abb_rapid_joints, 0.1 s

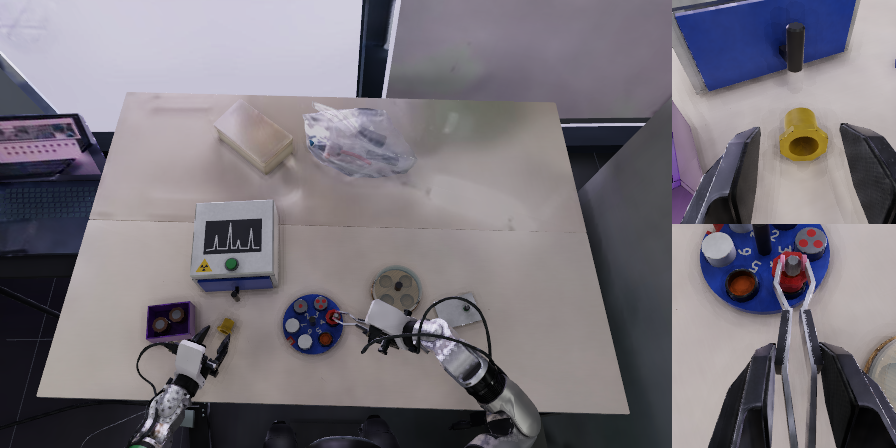R joints -42 -52 27 -25 46 64 32, 285 -54 75, 27 65 -71, 92 -39 -1, 23. L joints 13 82 -32 -3 -69 -35 -8, 272 262 42, 89 -32 -32, -33 -94 1, 44. Camera 78 15 985, 43 0 -90, 2 -100 0
T_ROB_R: MoveAbsJ [-41.7,-51.6,27.5,-24.9,46.0,63.6,31.7], vmax, fine, tool0;
T_ROB_R: g_MoveTo 23.1;
T_ROB_L: MoveAbsJ [13.3,82.3,-32.3,-3.3,-69.2,-35.0,-7.6], vmax, fine, tool0;
T_ROB_L: g_MoveTo 43.7;

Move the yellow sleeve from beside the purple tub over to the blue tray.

T_ROB_R: g_MoveTo 12.5;
T_ROB_L: MoveAbsJ [13.2,82.0,-32.5,-3.0,-68.8,-35.1,-7.6], vmax, fine, tool0;
T_ROB_L: g_MoveTo 44.2;
